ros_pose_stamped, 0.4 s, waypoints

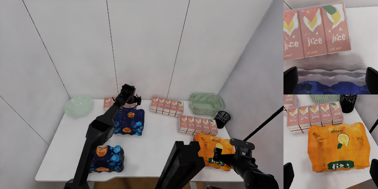R 136 -346 273, 68 -19 -70, -28 -96 -2, 99. L 530 104 142, 39 -1 -92, -6 -100 -1, 89. Camera -115 51 891, 70 -2 -72, 0 -100 3
right_pose: {position: {x: 0.1358, y: -0.3463, z: 0.2729}, orientation: {x: 0.913, y: -0.134, z: 0.382, w: 0.046}}
right_gripper: {position: 0.0988}
left_pose: {position: {x: 0.5298, y: 0.1041, z: 0.1416}, orientation: {x: -0.980, y: 0.029, z: -0.197, w: 0.001}}
left_gripper: {position: 0.0895}

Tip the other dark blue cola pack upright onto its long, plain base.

right_gripper: {position: 0.0995}
left_pose: {position: {x: 0.5354, y: 0.1015, z: 0.1392}, orientation: {x: -0.979, y: 0.021, z: -0.204, w: -0.001}}
left_gripper: {position: 0.0900}
